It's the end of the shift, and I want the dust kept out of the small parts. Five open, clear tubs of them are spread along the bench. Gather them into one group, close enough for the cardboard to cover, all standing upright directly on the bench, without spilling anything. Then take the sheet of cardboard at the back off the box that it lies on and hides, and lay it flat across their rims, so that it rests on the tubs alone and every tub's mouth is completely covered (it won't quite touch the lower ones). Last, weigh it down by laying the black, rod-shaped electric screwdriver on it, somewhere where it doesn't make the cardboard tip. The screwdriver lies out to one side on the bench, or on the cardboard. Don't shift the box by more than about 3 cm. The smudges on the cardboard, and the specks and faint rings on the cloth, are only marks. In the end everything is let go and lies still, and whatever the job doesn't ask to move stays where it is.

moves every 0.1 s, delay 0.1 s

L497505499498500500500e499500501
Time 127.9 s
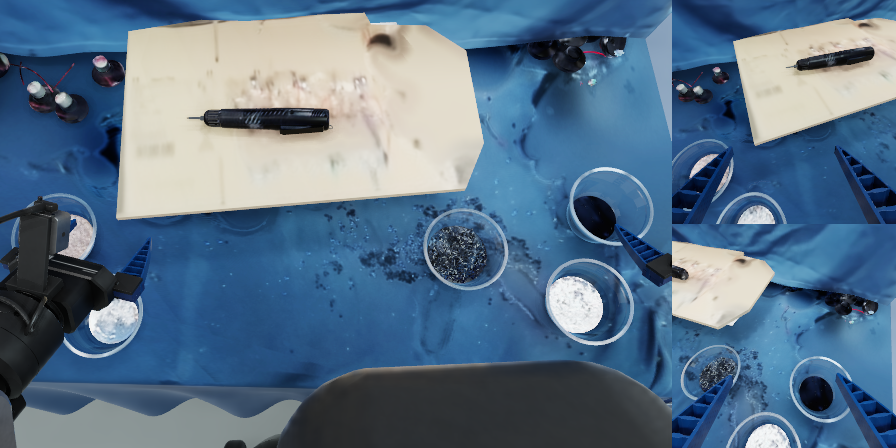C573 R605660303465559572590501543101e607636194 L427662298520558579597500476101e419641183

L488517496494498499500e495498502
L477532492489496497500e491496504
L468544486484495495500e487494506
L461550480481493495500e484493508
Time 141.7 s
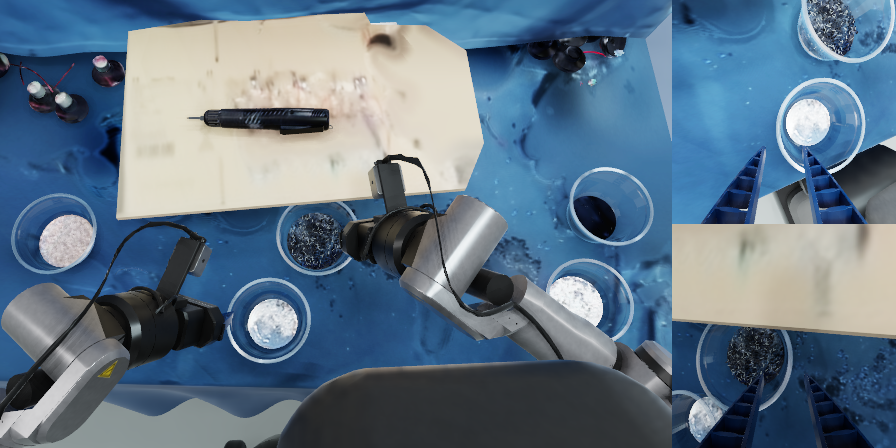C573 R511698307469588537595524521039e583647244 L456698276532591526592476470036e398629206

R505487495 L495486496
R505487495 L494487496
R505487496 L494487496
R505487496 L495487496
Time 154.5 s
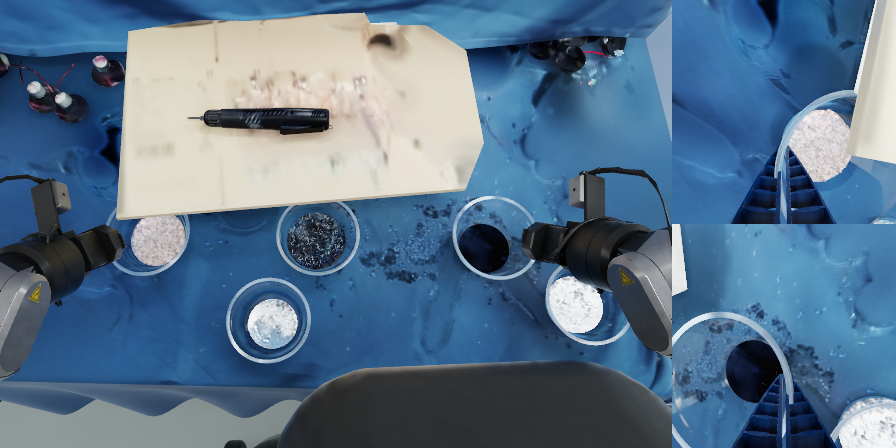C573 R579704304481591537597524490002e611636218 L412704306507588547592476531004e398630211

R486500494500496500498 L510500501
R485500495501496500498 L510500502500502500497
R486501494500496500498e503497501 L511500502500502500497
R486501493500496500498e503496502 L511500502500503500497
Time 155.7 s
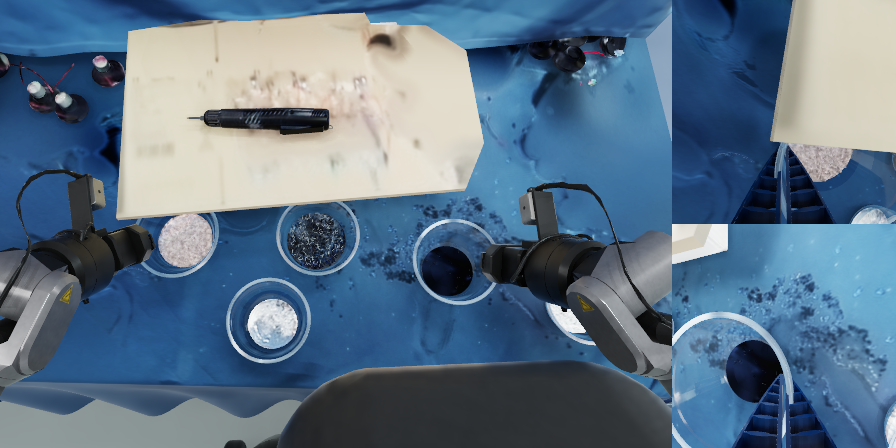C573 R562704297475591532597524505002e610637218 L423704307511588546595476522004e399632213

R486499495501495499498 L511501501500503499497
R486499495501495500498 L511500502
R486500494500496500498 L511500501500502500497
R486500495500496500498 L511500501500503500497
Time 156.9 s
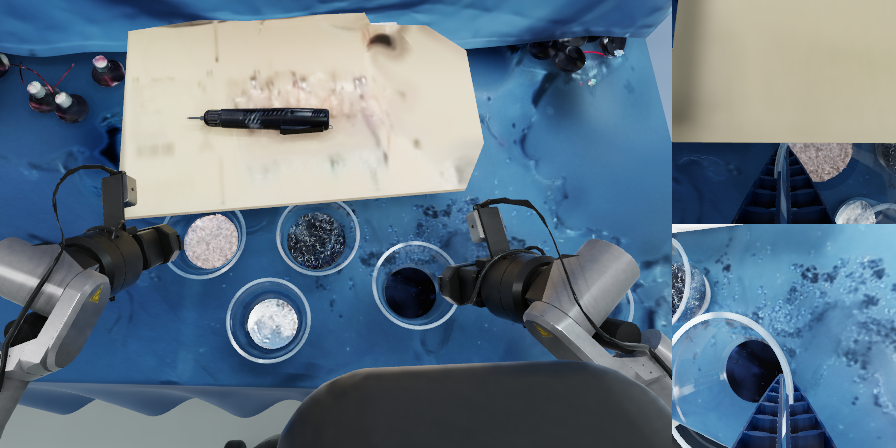C573 R545704290470591528595524521002e609638223 L434704308515588545596476515004e402635216

R486500495501496500499 L508500501
R485499495501495500499e500498509 L508500502
R485500494500495500499e501497511 L508500501
R486499496500496500498 L508500501500501500497
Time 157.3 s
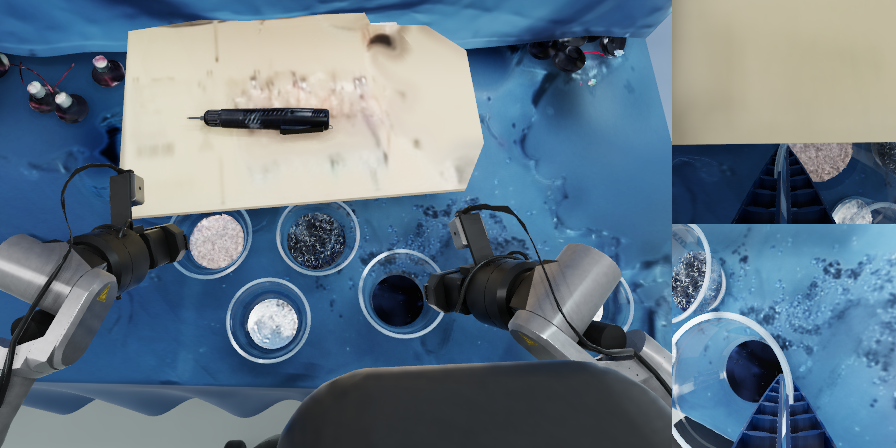C573 R540704288469591526593524527002e608638225 L436704308515588545596476513004e402635217

R485499495500496500498 L507501501
R485500495501496500498 L506501502
R485500494501496500498 L505502501
R486500494500496500499e498499510 L505502501
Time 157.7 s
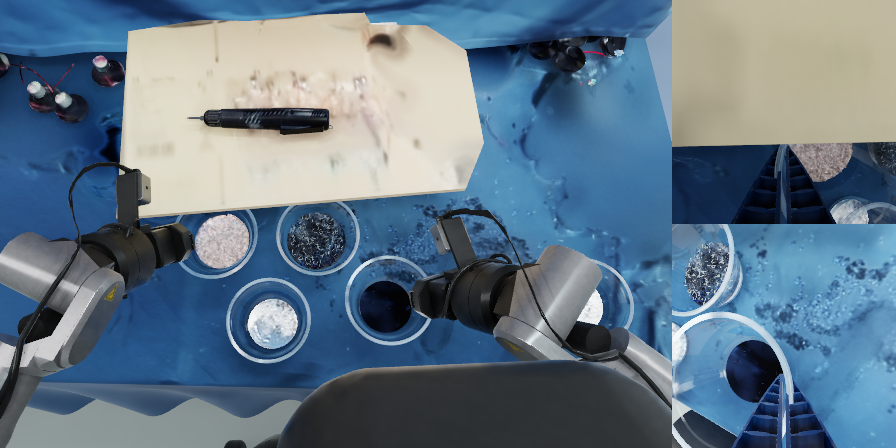C573 R534704286468591525592524531002e606639227 L438704308516588544596477512004e403636218

R485499495500496500498e499498512 L505502501
R486499495500496500498 L504502501
R488500495 L504502501
R489503496 L504505501
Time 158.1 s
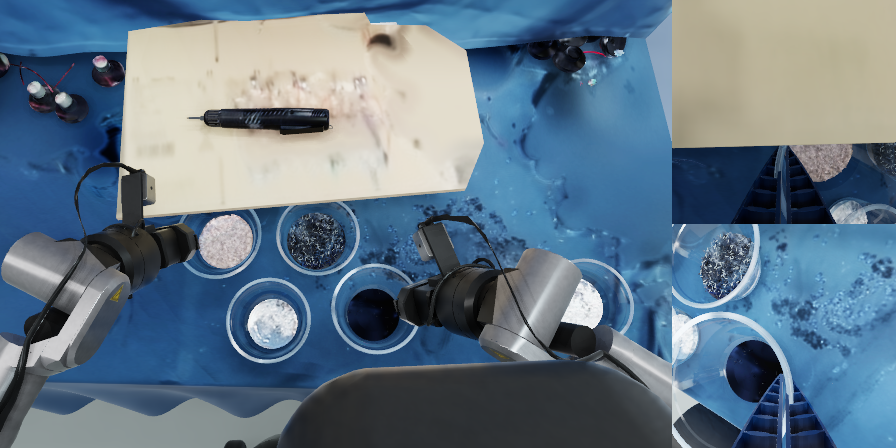C573 R529704283466591523590524535002e605640230 L440705308516588544596477512004e404637218

R489507496e496502505 L503509501
R490508496e497501506 L503509500
R495510499 L502509500
R498513500 L502510500
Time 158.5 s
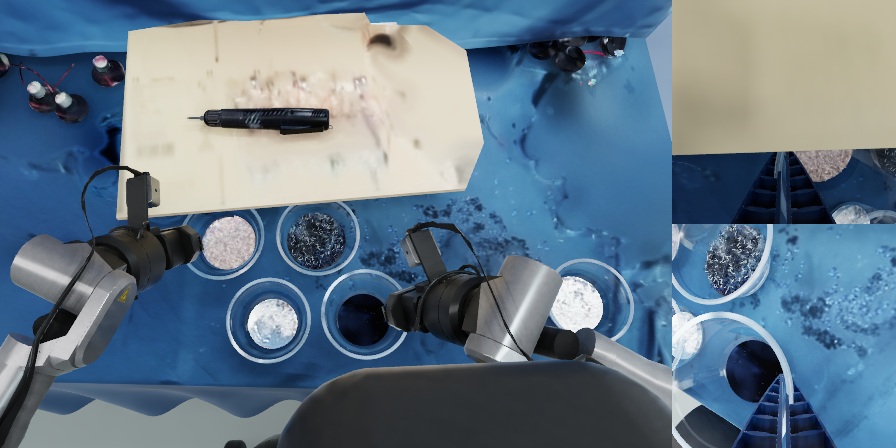C573 R525707282466591523590524536002e603641232 L441708308516588544596476513004e405638218

R499515500 L501510500
R499509498500499500531 L502506500500501499529
R500503499500499500531 L501503500500501500529
R500501500500500500521 L500501500500500500520
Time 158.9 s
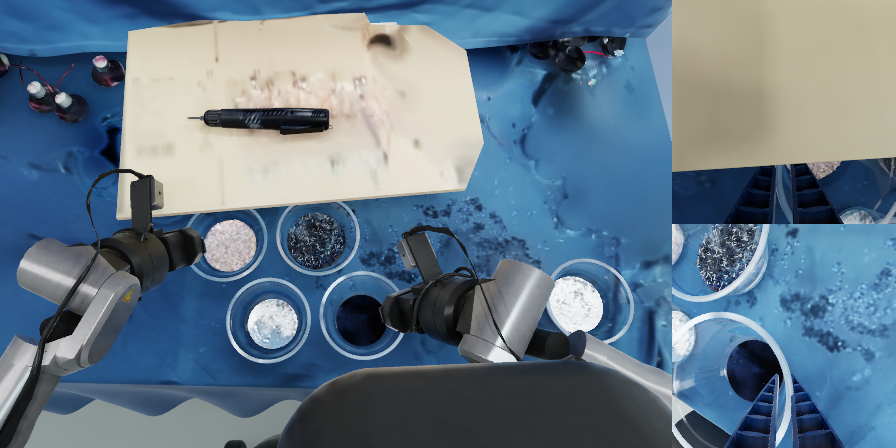C573 R525711282466591523590524536019e602642231 L441711308517588544596476512020e406639218

hold
hold
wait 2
R502495498500500500505 L500496497500500500509
R504490497500500500505 L499490494500500500509
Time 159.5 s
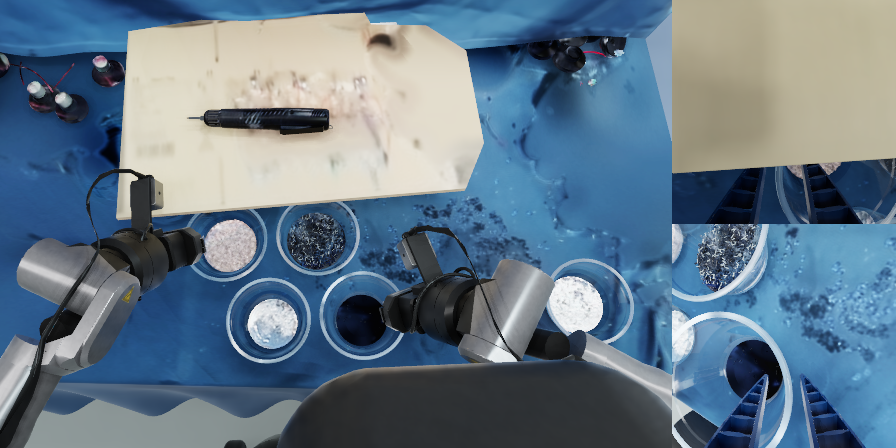C573 R525711282466591523590524536032e602641231 L441710308517588545596476512033e406639218

R506487497 L496487493500500500505
R506486497 L496487493
R506486497 L497488493
R505486497 L497488492
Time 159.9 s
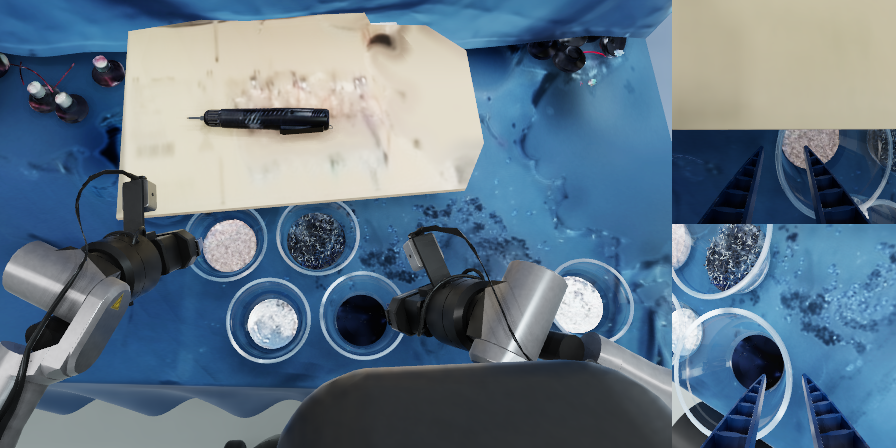C573 R526706280466591523590524536035e605640231 L440705306517588545596476512040e403637216

R506487497 L497487492
R506487497 L497487492
R506488497 L498493496
R505489498e508491504 L499498498
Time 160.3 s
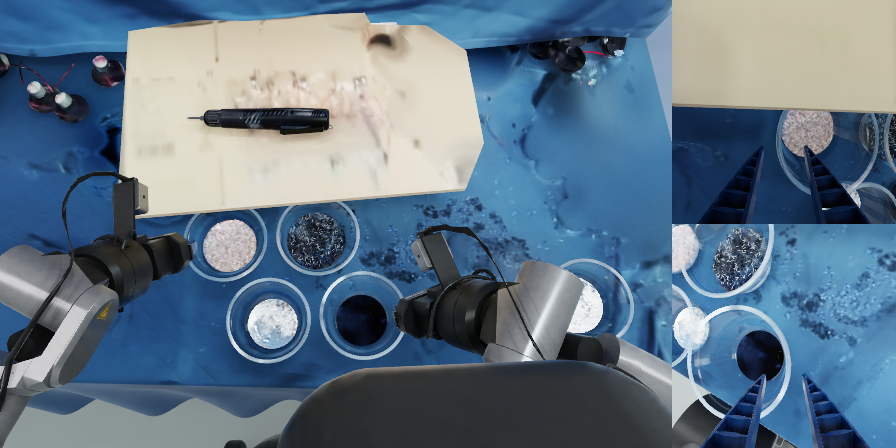C573 R528700279466591523590525536035e607637231 L439701303517588545596476512040e401634213

R504490498e508491505
R503490498
R503492498
R503493499
